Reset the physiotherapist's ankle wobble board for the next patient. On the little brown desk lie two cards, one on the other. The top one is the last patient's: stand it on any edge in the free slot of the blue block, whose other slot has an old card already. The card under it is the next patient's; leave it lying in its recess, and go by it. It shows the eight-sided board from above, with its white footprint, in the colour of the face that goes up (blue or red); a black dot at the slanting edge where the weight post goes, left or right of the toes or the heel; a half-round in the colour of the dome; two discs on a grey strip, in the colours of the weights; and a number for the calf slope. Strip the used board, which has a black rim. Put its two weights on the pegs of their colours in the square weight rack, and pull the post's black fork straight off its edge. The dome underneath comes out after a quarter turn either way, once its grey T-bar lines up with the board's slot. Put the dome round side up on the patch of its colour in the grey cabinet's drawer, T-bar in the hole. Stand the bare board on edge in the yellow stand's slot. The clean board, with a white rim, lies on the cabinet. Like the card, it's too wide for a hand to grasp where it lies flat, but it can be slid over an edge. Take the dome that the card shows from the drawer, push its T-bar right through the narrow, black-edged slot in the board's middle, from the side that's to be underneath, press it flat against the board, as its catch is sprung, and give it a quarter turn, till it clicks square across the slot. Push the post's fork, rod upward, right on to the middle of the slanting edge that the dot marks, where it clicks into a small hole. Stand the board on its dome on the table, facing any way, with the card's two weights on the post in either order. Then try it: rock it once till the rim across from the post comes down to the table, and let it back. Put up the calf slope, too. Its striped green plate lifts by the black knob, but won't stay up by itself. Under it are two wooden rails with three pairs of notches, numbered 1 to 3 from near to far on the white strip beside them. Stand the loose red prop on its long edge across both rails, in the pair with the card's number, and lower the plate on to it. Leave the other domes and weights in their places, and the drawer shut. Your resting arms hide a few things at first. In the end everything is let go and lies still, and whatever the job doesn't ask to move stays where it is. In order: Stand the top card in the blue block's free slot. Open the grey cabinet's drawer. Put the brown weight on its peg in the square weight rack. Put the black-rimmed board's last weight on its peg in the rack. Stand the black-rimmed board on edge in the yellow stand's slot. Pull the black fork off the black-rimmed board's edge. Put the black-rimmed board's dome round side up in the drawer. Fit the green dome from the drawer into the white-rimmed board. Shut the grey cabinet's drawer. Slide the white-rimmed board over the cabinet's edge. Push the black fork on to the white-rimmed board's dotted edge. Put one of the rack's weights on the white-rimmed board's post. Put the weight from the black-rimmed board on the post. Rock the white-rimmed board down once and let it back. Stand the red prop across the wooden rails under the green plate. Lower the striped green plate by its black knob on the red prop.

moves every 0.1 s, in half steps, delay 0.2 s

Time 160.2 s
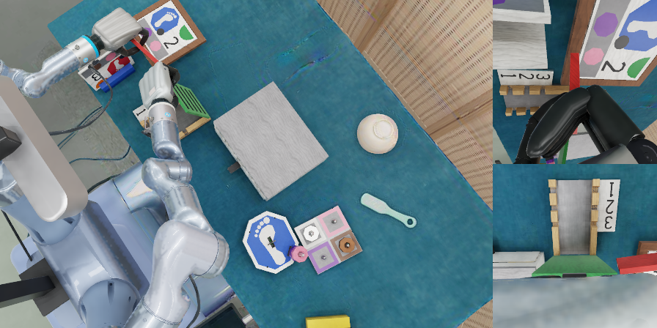C580 R454755337506600504443500582023e483668246 L429771375541590486566481572009e349685337

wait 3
L496502465501516506494
L493506432503530510494
L486514405504542515494
L484514395505546516494
L487516408502536511494
L489520424495524506494
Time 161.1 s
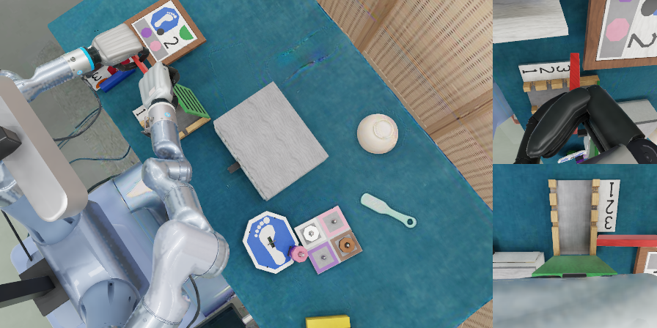C580 R454755337506600504443500582023e483668246 L429771361531593480582484555009e347683336

L496528435485506504494
L504536435475492504494
L506542435466482502494
L509542434464478501494
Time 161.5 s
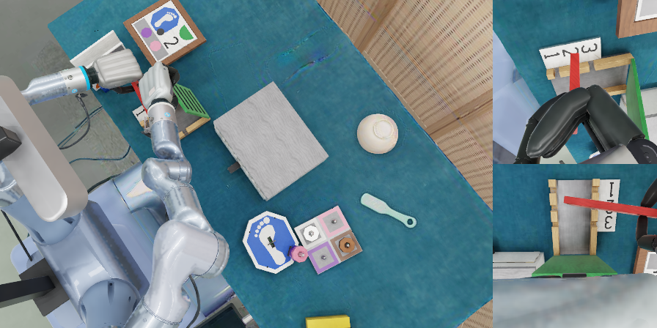C580 R454755337506600504443500582023e483668246 L428775347525593472589490545009e346683335

L508536449474482501494
L508526463482488501494
L510528477490494500494
L514534481
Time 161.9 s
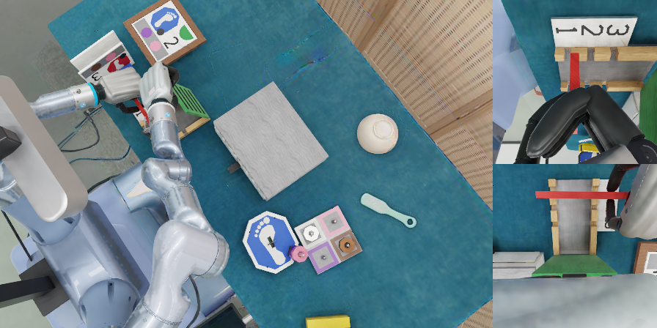C580 R454755337506600504443500582023e483668246 L429782336529586458582501557009e347690335

L508524489
L503508492
hold
L500504497e508498506
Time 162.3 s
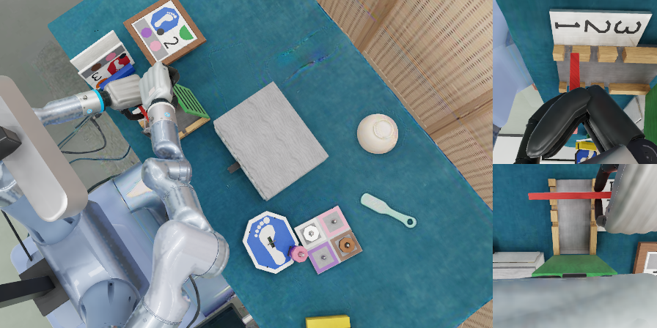C580 R454755337506600504443500582023e483668246 L431786333530584455581502559009e348696334

L498504496e508498506
hold
hold
hold
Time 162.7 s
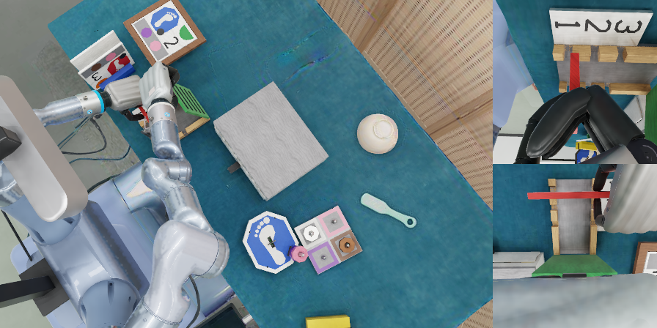C580 R454755337506600504443500582023e483668246 L431787333530584455581503559009e349696335

L504502505
L510502507
L511500506
L512500507
L514500508
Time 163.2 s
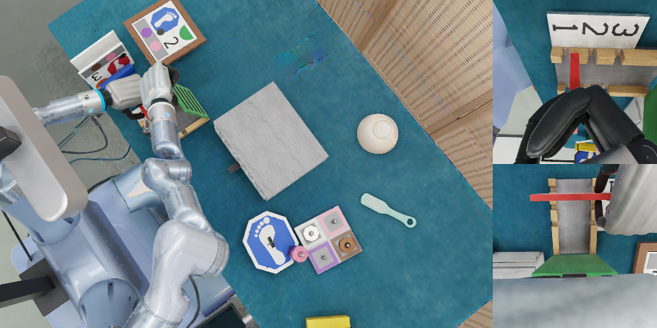C580 R454754337506600504443500582023e483668246 L432787334529585456581503559009e350695336

L514500505
L515500504
L514500505
L512498504
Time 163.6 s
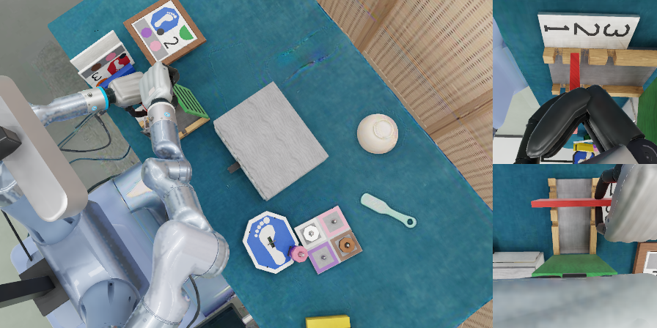C580 R454754337506600504443500582023e483668246 L434787335529585456581503559009e352696337

L510502503501500498494
L510506503
L509508502
L504508501
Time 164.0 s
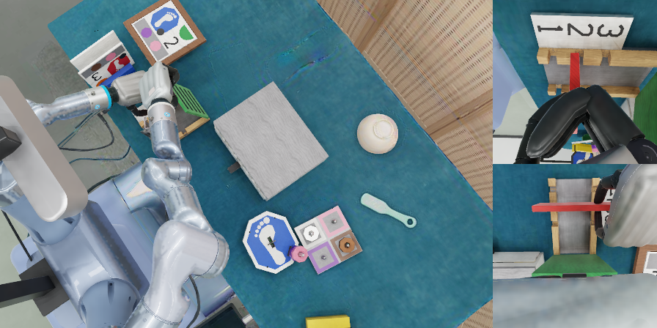C580 R454754337506600504443500582023e483668246 L435788336529585456581503559009e353696337

L504512498
L502514497
L501512496
L501512496
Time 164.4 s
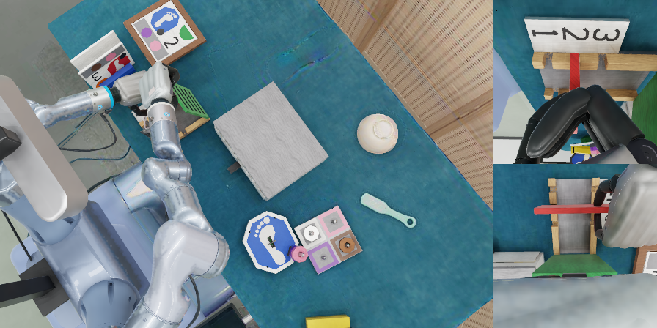C580 R454754337506600504443500582023e483668246 L436790337530585457581502559009e353698337

L501514496
L501512496
L501514496
L501516496
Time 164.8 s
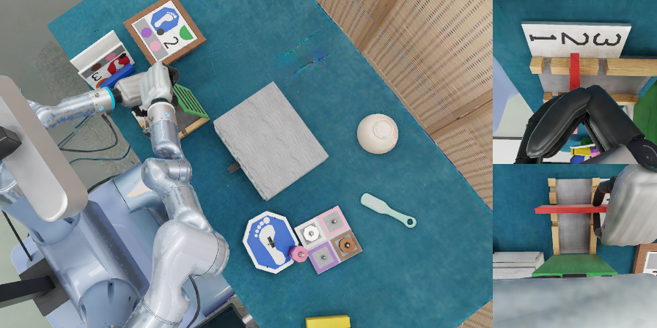C580 R454754337506600504443500582023e483668246 L436792337530585457581502559009e354700336

L501512496
L501506496
L500502497
L500502497
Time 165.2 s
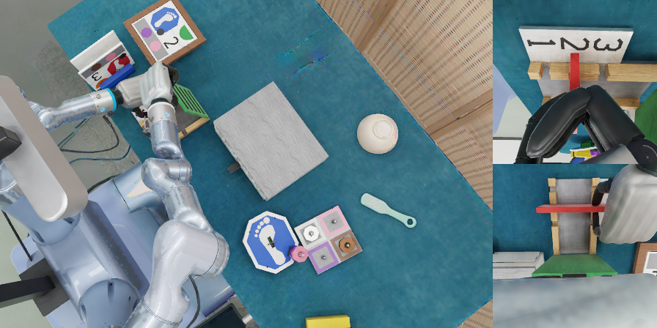C580 R454754337506600504443500582023e483668246 L436794337530585457581502559009e354702336

L500502497
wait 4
L500500500500500500522
L500500500500500500522
L500500500500500500514
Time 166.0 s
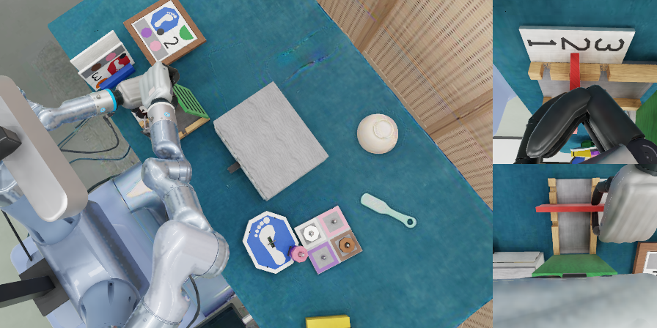C580 R454754337506600504443500582023e483668246 L436795337530585456581502559010e354702336

L500500500500500500505
hold
hold
hold
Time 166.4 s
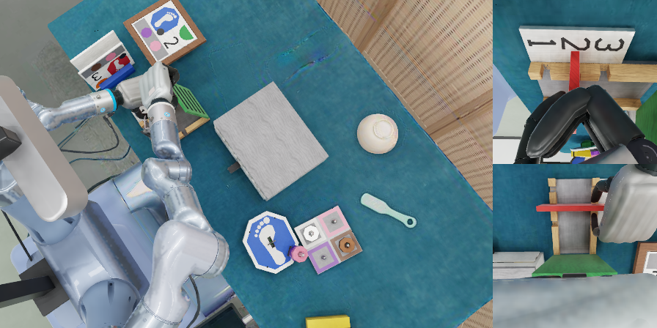C580 R454754337506600504443500582023e483668246 L436795337530585456581502559021e354701336

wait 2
L490476513
L484452525
R474514481496500505490 L476432552504498501500
R450528463494498508490 L472426564509498502500
R436544452493498510490 L466416582512496504500
R437554450491498508490 L464408588512496504500
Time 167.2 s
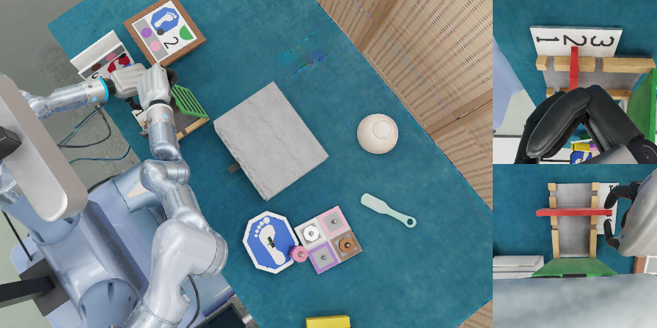C580 R451756335504600503443500582023e482668246 L433785343530585457581502559021e351690337

R442566451491498508490 L471422578512498501500
R445572454490498510490 L477442558509500502500
R454578458490500510490 L487472528
R462578464491500508490 L495488514
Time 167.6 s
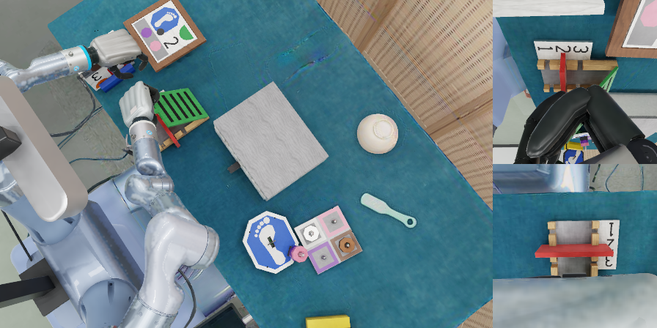C580 R438765326497600499442499581023e479672249 L427769358530588463579499561021e349673337

R476564475494500505490 L500498500
R488548483495500504490
R492538487
R495536486496500502490
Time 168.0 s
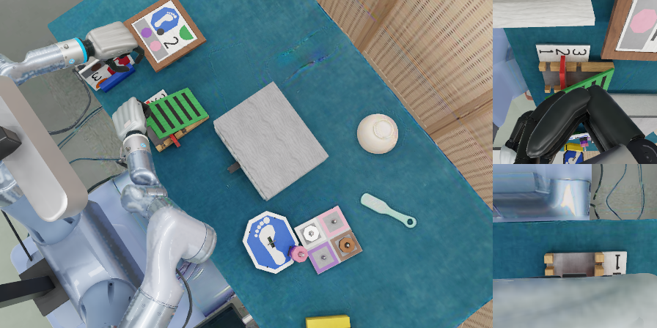C580 R430778321491599494442500581023e477682251 L425767360529589464579498561021e349669336

R500524490
R505512494
R504508495
R505508496
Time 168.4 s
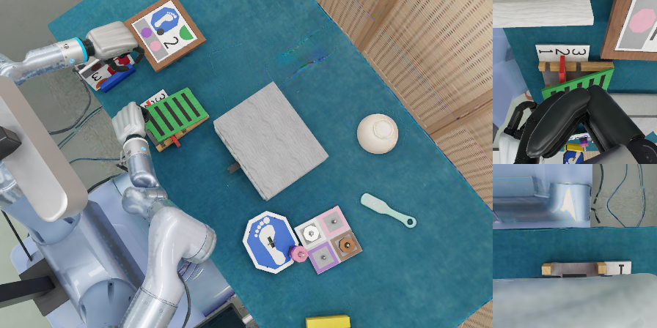C580 R429782320490599493442500581023e477686251 L426767361529589464579498561021e349669336

R505508496
R505506496
R505506496
R505504496
R505504496500502500527
R502504497500500500527
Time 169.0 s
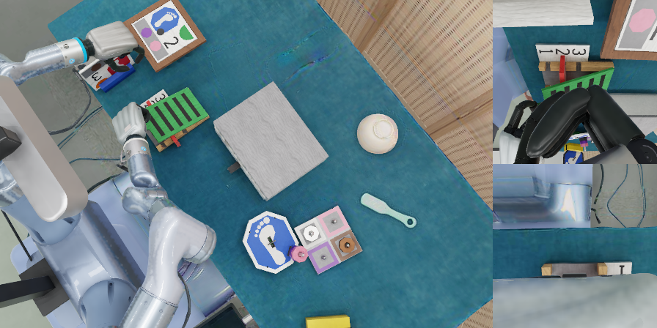C580 R429783320489599493442500581023e477687251 L426767360529589464579498561021e349669336

R501502498499500502517
R494500498499498502505
R494498501
R496498502
